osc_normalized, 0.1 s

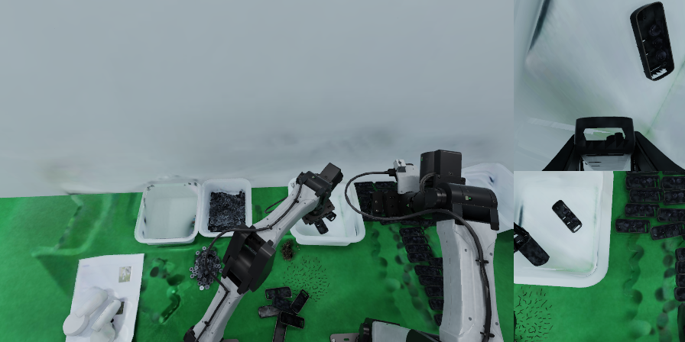R 274 -273 307, 49 1 -87, -1 -100 -1, 98. L 358 -131 114, 17 -22 -96, 34 -90 26, 31. Camera -55 77 884, 62 -2 -78, -4 -100 -1

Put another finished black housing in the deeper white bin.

[0.000, 0.000, 0.000, 0.000, 0.000, 0.000, -1.00, 0.007, -0.009, -0.082, 0.007, 0.010, -0.002, 1.00]
